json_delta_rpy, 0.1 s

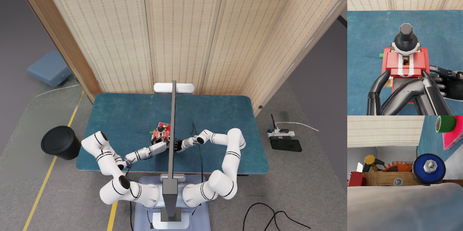R 392 18 130, 68 73 1, 0 1 -100, 47, tips -27 90 128, -43 127 148, -35 73 84, -48 74 69, -61 80 56. L 354 70 234, 69 -3 -72, -4 -100 0, 61, tips 32 82 125, 52 136 140, 44 73 82, 57 75 69, 70 80 55. Camera -156 -2 1303, 54 -1 -84, -1 -100 1

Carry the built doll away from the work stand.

{"right": {"grip": 0.00}, "left": {"position": {"x": 2.9, "y": 0.0, "z": 0.1}, "grip": 0.15}}
